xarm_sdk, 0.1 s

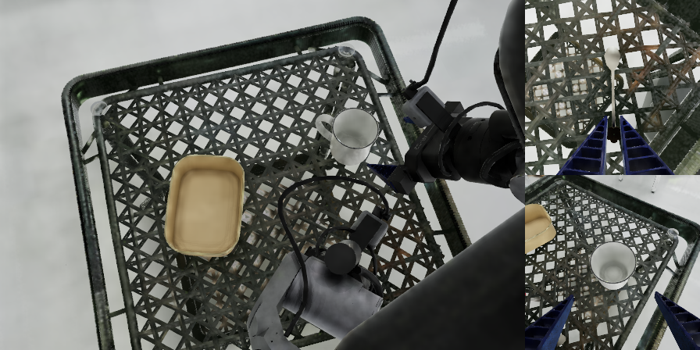R 312 -226 114, 70 21 -68, 30 -96 0, 103. L 195 -59 18, 14 -41 -90, -94 -33 0, 18. Camera 80 183 958, 33 -23 -92, -57 -82 0
right.set_servo_cartesian([311.9, -225.9, 113.8, 179.8, -47.1, 17.3])
right.set_gripper_position(850)
left.set_servo_cartesian([195.4, -59.0, 18.3, 179.7, -25.9, -70.7])
left.set_gripper_position(146)

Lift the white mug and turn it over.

right.set_servo_cartesian([312.0, -225.9, 113.8, 179.8, -47.1, 17.3])
left.set_servo_cartesian([194.4, -56.3, 28.1, 179.7, -25.8, -70.8])
left.set_gripper_position(148)
